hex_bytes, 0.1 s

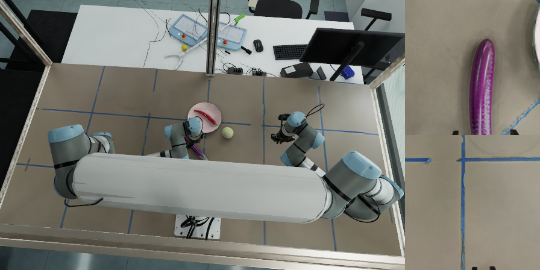R 464 1436 538, 0 100 0, 100 0 -8, 17. L -34 1555 563, 0 100 0, 76 0 65, 60. Camera 1645, 1 93 37, 100 -1 0

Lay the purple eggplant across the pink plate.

800800800800800800CEC8038008218008008004F4
